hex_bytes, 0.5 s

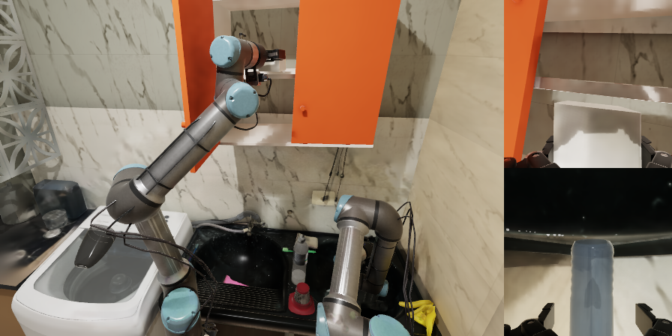R 651 908 1089, 82 11 56, -56 0 83, 88. L 63 37 1016, 43 9 90, -90 14 42, 84. Camera 996, 0 41 91, 100 0 0

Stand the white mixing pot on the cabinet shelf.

8008008008008008000007E382C928800800800814
